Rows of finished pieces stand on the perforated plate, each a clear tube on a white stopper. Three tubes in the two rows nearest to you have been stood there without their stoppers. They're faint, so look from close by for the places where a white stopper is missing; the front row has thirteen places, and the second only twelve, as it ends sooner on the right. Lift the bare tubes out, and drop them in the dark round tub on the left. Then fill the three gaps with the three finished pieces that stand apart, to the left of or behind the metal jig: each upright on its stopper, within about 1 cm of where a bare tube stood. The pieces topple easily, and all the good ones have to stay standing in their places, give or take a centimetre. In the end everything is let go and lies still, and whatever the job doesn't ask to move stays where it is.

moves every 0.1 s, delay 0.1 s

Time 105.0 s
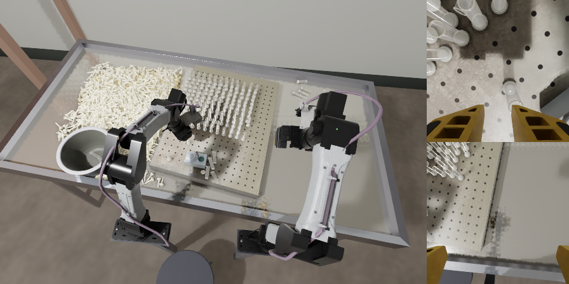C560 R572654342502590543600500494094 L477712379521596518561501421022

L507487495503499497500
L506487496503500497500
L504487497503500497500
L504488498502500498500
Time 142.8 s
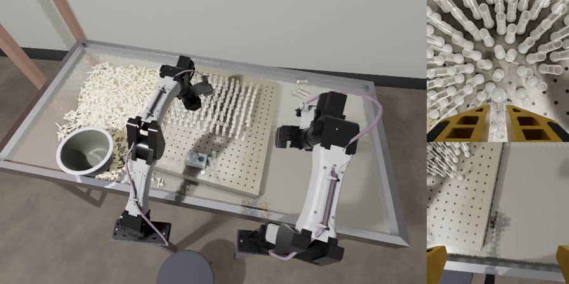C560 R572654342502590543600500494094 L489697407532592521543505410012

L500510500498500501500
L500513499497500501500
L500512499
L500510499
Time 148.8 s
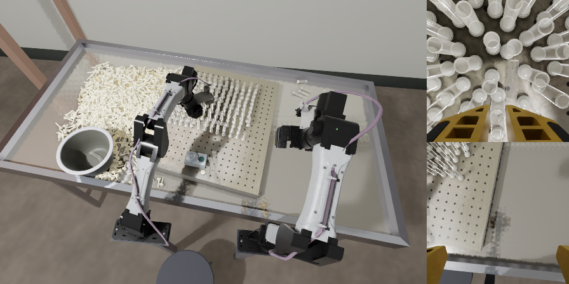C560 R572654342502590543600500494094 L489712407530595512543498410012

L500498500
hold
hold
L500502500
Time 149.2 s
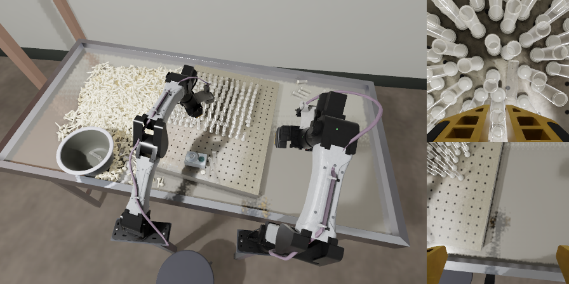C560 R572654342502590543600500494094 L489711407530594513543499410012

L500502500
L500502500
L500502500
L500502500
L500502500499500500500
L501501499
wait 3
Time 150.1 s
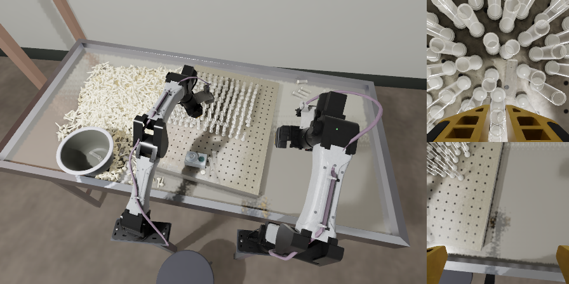C560 R572654342502590543600500494094 L489711407530595513543499410012

hold
hold
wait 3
L500503501
L500503500
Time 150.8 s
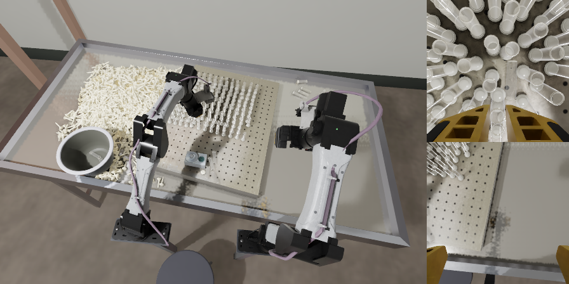C560 R572654342502590543600500494094 L489710407530594513543499410012

L500503500
L500503500
L500503500
L500504500
L500504499
L500504500
L499504499
L500504500
L500503499
L500503500
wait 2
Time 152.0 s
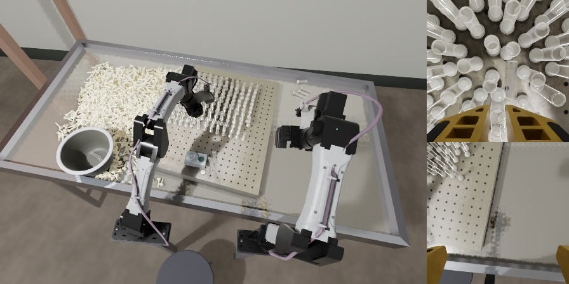C560 R572654342502590543600500494094 L489710407530595513543499410012

hold
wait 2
L500498501
L500497502
L500495502502500500500
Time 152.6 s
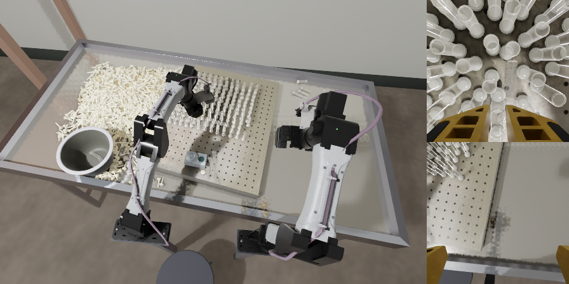C560 R572654342502590543600500494094 L490710407530595513543499410012

L499494501
L499491500502500500500
L499488500
L498483500503500499500
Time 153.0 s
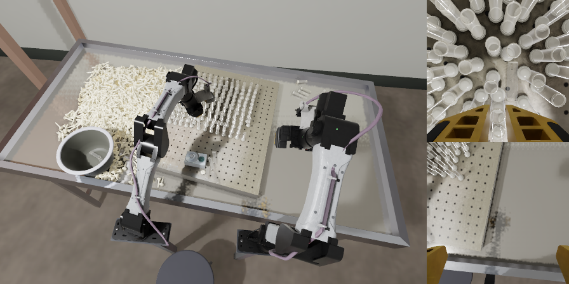C560 R572654342502590543600500494094 L490710407530595513543499410012

L499479500505500499500
L498474500505500499500
L498469499506500498500
L498462498507500498500
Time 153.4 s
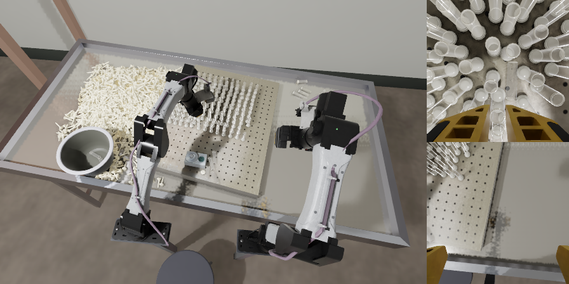C560 R572654342502590543600500494094 L490710407530595513543499410012

L498455498509500497500
L498451498510500497500
L498452496509499497500
L499461495507496497500
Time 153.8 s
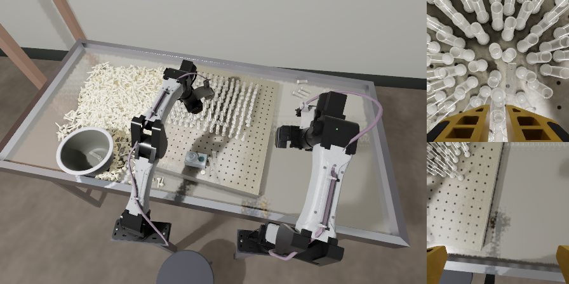C560 R572654342502590543600500494094 L490702408531593518543503410012

L501469495505493498500
L503477494503490498500
L505481494502488498500
L504484494502486499500
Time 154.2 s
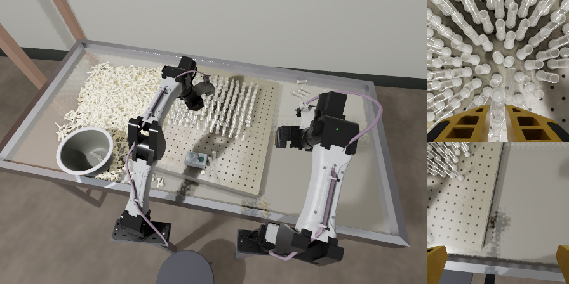C560 R572654342502590543600500494094 L491696407533592523548504412012

L502484495502485499500
L500483495502484499500
L500482495502484499500
L500482495502484499500
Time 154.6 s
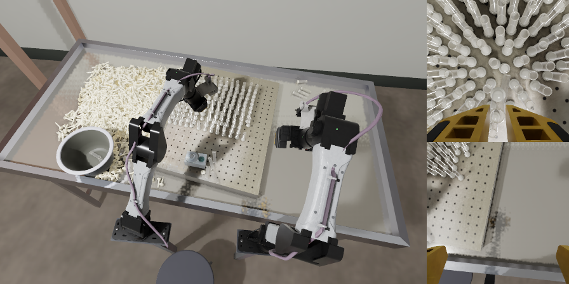C560 R572654342502590543600500494094 L494697406532591525559502419012

L500483496502484499500
L500484496502484500500
L500484496502484500500
L500484496503484500500
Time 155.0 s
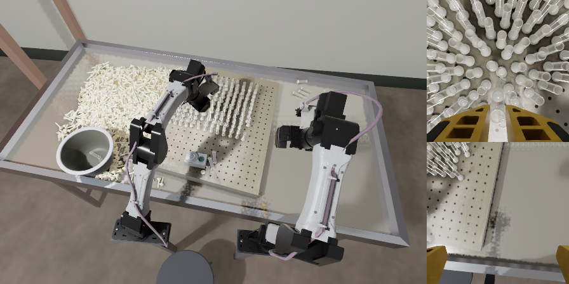C560 R572654342502590543600500494094 L497697406529591528569500428012

L500483496503483499500
L499482496503483499500
L498482497503483499500
L498482497503483499500
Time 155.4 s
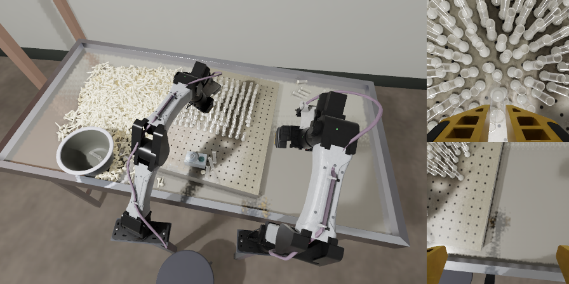C560 R572654342502590543600500494094 L499697405526591531578499438012

L499483497503483499500
L499483497503484500500
L499483497503484500500
L499482498504483499500
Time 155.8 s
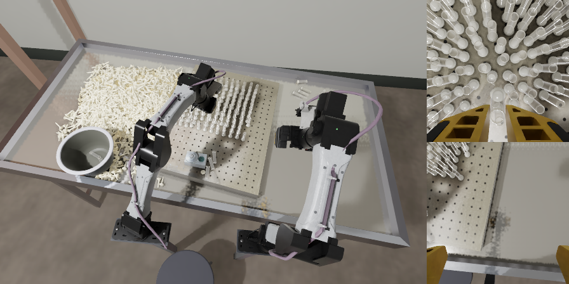C560 R572654342502590543600500494094 L502697404523592533586497449012

L499482499504483499500
L499482499504483499500
L499482500504483499500
L499482501504483499500
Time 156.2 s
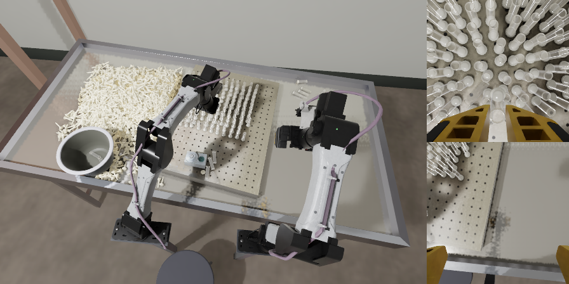C560 R572654342502590543600500494094 L504697403519592535592495461012

L499482501504483499500
L500483502504483499500
L500487502504483500500
L500490503503484500500
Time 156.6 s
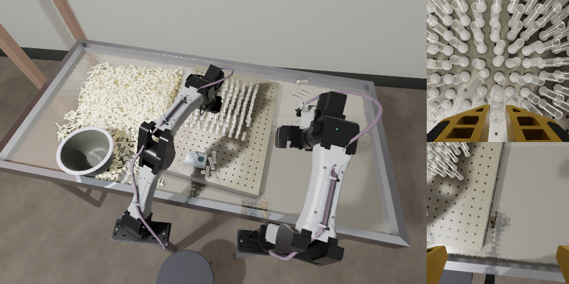C560 R572654342502590543600500494094 L506694403516591537596493474012

L500495503502484501500
L496500505502486502500
L493504507502487502500
L489505507501490503500
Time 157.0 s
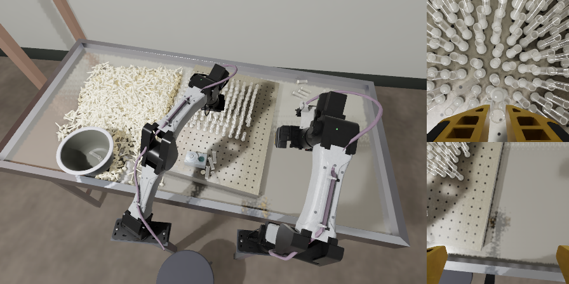C560 R572654342502590543600500494094 L507693403513591539599492486012

L488504508501492503500
L487504509502494503500
L488502508502496503500
L489501507502496504500
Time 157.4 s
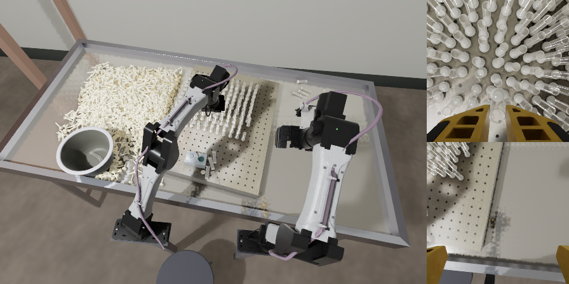C560 R572654342502590543600500494094 L507695403511592539599492491012

L489501506502496504500
L489501507502496503500
L489499506502497503500
L489499506502497503500
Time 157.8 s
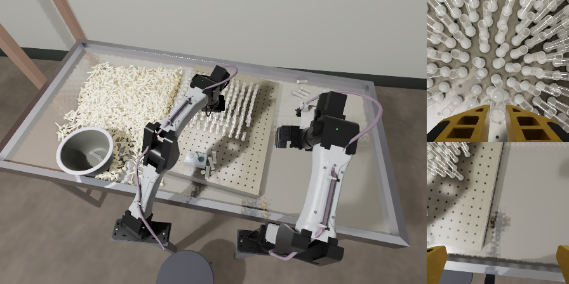C560 R572654342502590543600500494094 L507695403511592539599492492012

L490499505502497503500
L492499504502498502500
L495500503
L497500501
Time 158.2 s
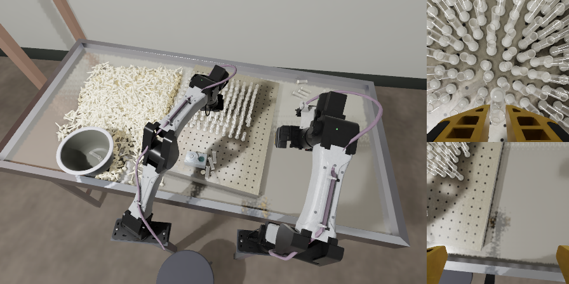C560 R572654342502590543600500494094 L505695405508591540600494494012

L499501499
L500501498
L500500498
hold
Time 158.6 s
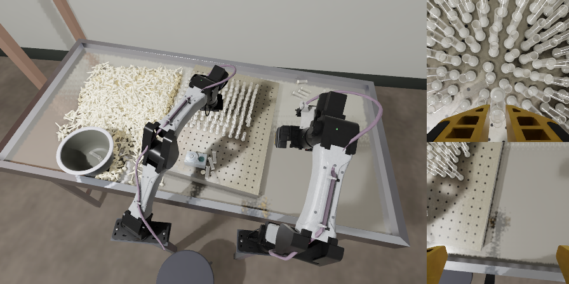C560 R572654342502590543600500494094 L504696405507591541600495494012

L500497499
L501497499
L501496499
L501495500
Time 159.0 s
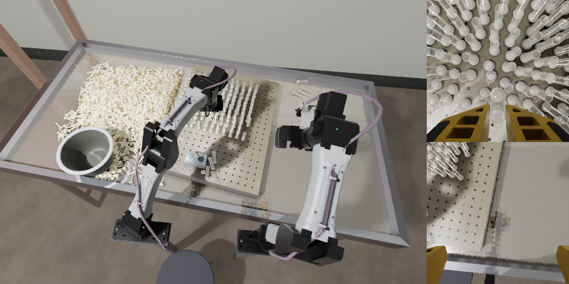C560 R572654342502590543600500494094 L504697405507591540600495494012

L501495500
L501495500
L501495500
L501495500
L501495500
L501495500
L501495500
L501495500
L499493500
L497491500
L497493500501499499500
L497496502
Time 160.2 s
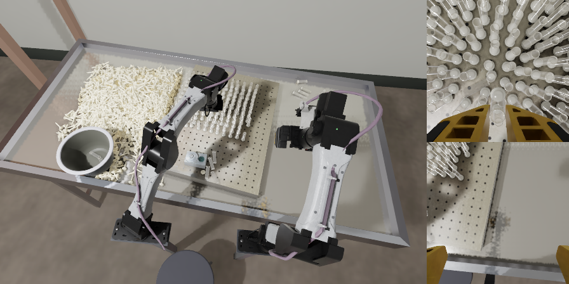C560 R572654342502590543600500494094 L504695404507591540600495494012

L497500502500499500500
L498505502
L499508502498500501500
L499511502
L499513502
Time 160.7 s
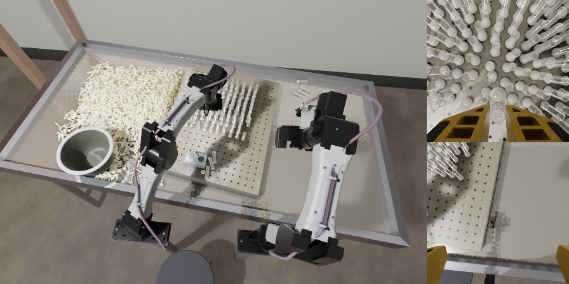C560 R572654342502590543600500494094 L503694404507591541600495494012

L500517503497499501500
L500520502496499502500
L499523502496499502500
L500523503496500502500
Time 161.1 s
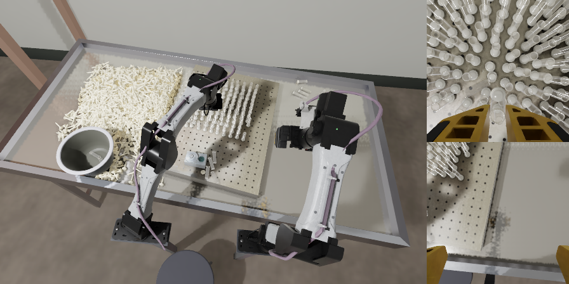C560 R572654342502590543600500494094 L504694404507591541600495494012

L500527503496500503500
L500530503495500503500
L500531503495500503500
L500534503495499503500
L500536503494499503500
L500537502494500504500
L500539502493500504500
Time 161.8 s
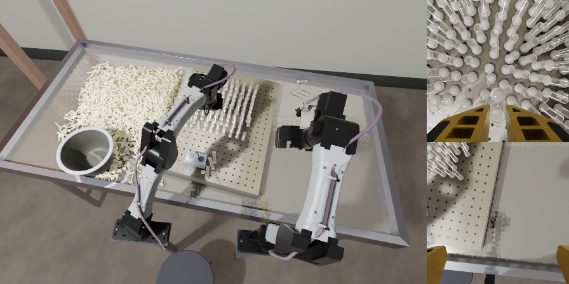C560 R572654342502590543600500494094 L504694405507591542600494494012

L500538502493500504500
L500536502494500504500
L500533502495500503500
L500529502495499503500
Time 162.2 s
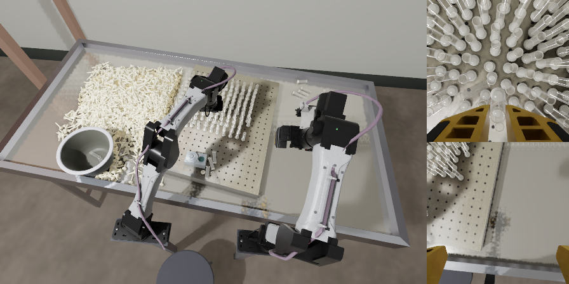C560 R572654342502590543600500494094 L504698405506592540600496495012

L500530501495500503500
L499530501495500503500
L499529501495500503500
L499529500495500503500
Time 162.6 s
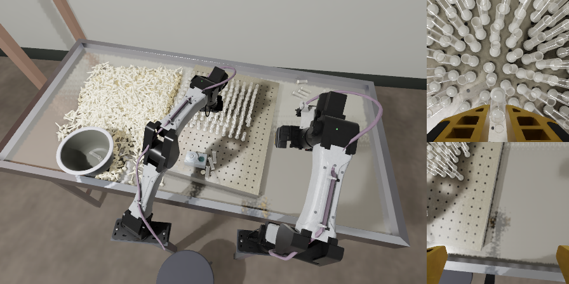C560 R572654342502590543600500494094 L504698406506592540600496495012

L499529500495500503500
L499529500495499503500
L499529500495499503500
L499526500495500503500
L498518500496500502500
L499507500
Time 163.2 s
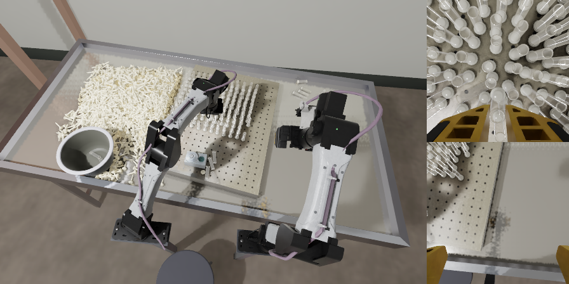C560 R572654342502590543600500494094 L504705406504593536600498495012

hold
L500497500
L500497500
L501497500
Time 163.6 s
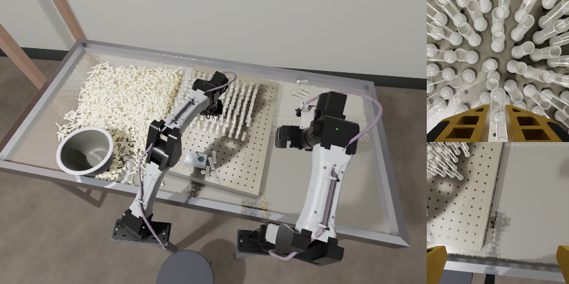C560 R572654342502590543600500494094 L504706405503594535600498495012

L501497500
L501496501
L501497501
L501497501
L500498501
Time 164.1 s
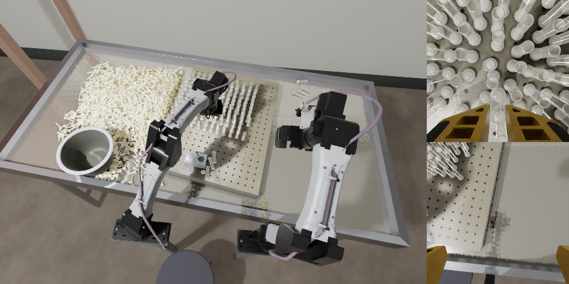C560 R572654342502590543600500494094 L504706405504594535600498495012

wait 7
L501501500
L501504501
L501506501500500501500
L500510499
L499512499498500502500
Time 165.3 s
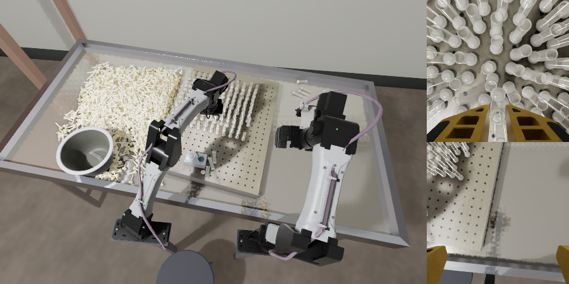C560 R572654342502590543600500494094 L504706406504593536600497495012

L499514499497500502500
L500515498497500502500
L500515498497500502500
L499514498498500502500
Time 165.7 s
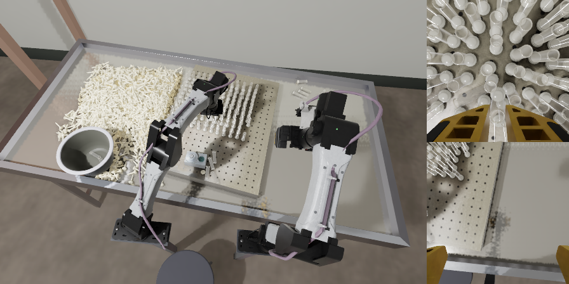C560 R572654342502590543600500494094 L504707406504593536600497495012

L499513498
L499513498497500502500
L498515497497500502500
L498514497497500502500
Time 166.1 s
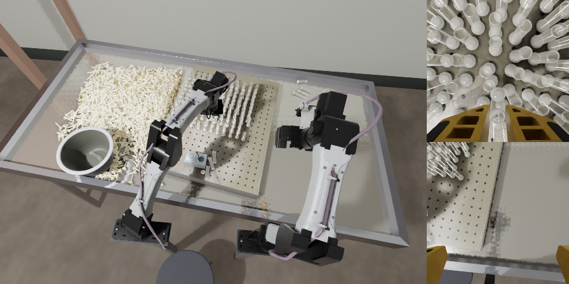C560 R572654342502590543600500494094 L504707407504593536600497495012

L498513498497499502500
L497513498497499502500
L497513499
L496511499
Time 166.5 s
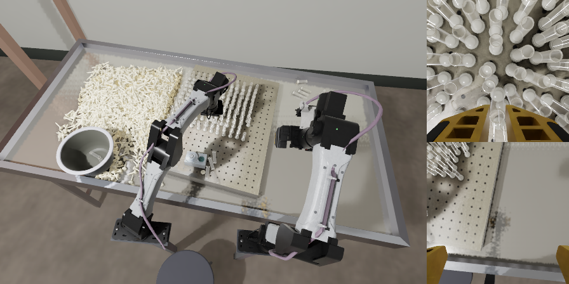C560 R572654342502590543600500494094 L504708407504594535600498495012

L496509500
L496509499
L497509499
L497510499
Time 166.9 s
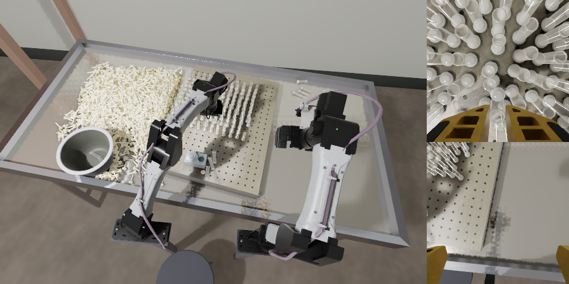C560 R572654342502590543600500494094 L504708407504594535600498496012

L498510498
L498510498
L498510498
L498510498
L498509498
L499508498
L499505498
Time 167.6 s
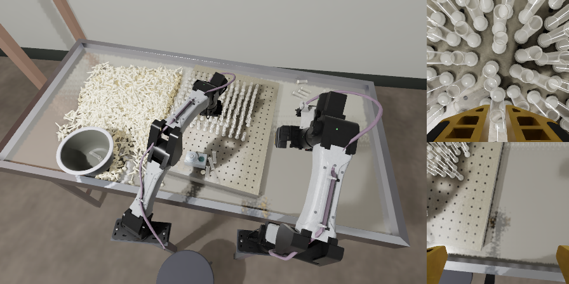C560 R572654342502590543600500494094 L503710407503594534600498496012

L499503498
L499502499
L499502499
L499502499
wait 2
L500500499
hold
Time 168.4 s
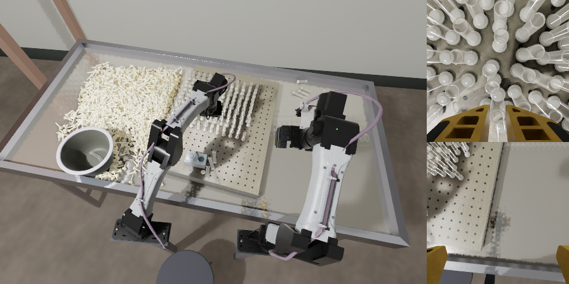C560 R572654342502590543600500494094 L503710407503594533600499496012

L501499499
L502498499
L503498498
L504498498
L505498497
L505498497501501500500
L505498496
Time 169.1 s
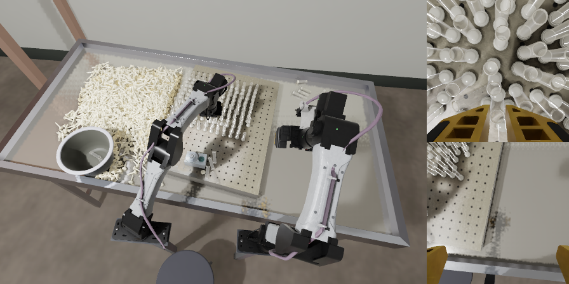C560 R572654342502590543600500494094 L503711407502594533600499496011

L506498496
L506494498
L506492499
L506492499
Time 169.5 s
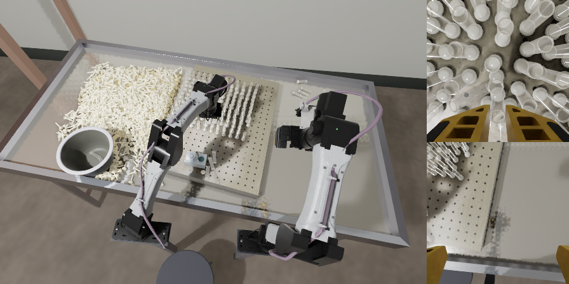C560 R572654342502590543600500494094 L502712406502595531600500496011

L506492499
L505492499
L505492499
L503492500
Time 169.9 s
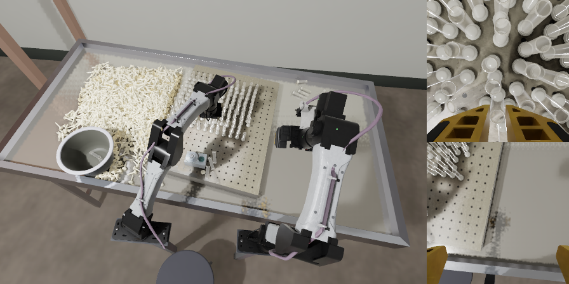C560 R572654342502590543600500494094 L503712406502595532600500495011

L502492501
L500492501
L500492501
L500493501
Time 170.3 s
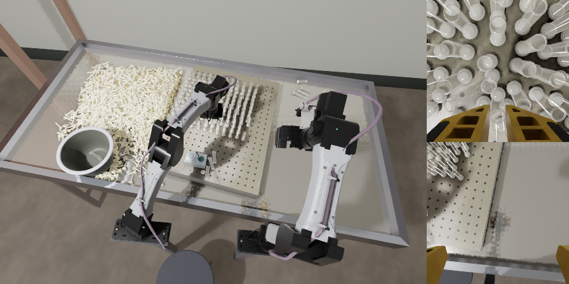C560 R572654342502590543600500494094 L504712405502595532600500495011

L500494501
L500495500
L500497500
hold
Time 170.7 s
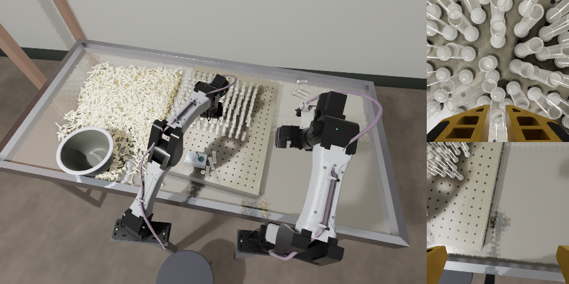C560 R572654342502590543600500494094 L504711406502594533600499496011

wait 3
L500502500
L500503500
L499504501
L499504500
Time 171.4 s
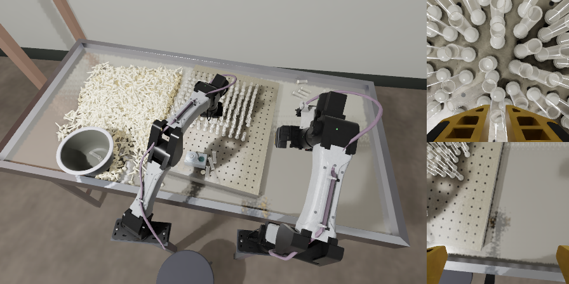C560 R572654342502590543600500494094 L504711406502594533600499496011

L499504501
L498503501
L498502502
L497502502
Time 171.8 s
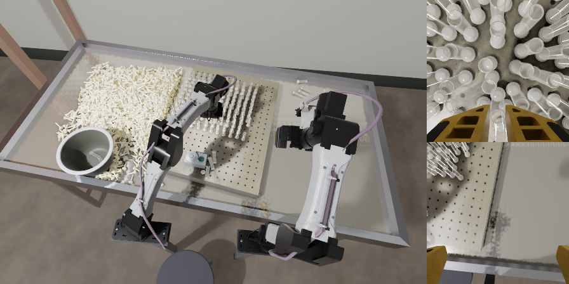C560 R572654342502590543600500494094 L504711406502594533600499496011

L496502502
L495502503499499500500
L495502503
L495502503
L494501503
L493501504
L493502504
L492502504499499501500
L492501504
L491501504
L492501505
L492501506
L492501505
L492501505
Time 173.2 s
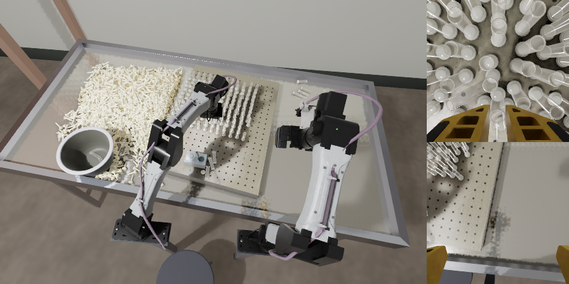C560 R572654342502590543600500494094 L503711406502594533600499496011

L494501505
L497501503
hold
hold
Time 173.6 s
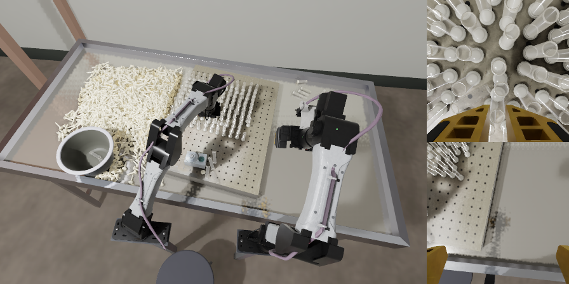C560 R572654342502590543600500494094 L501711407501594533600500497011

hold
L501502500
L501503500
L501504500
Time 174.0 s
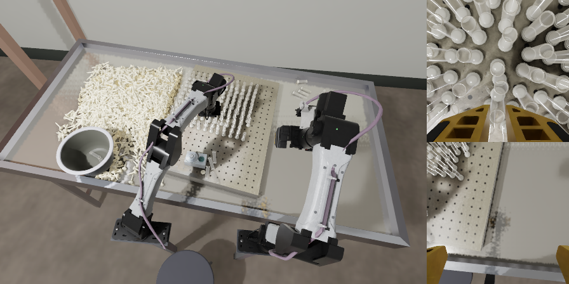C560 R572654342502590543600500494094 L501710407502594533600499497011

L501504500
L500506499
L500505499
L500506499
L500505499
L500505499
L500505499
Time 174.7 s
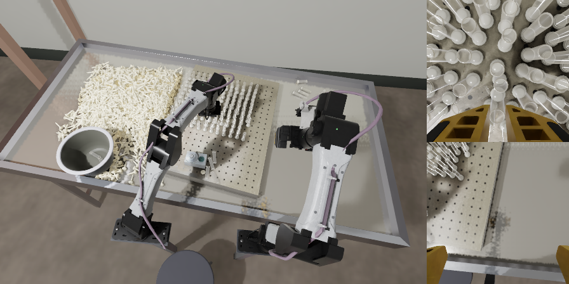C560 R572654342502590543600500494094 L502710407502594533600499497011

L500503499
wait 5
L499502500
L498503500499499500500
L497504499
L496504500
L496503500
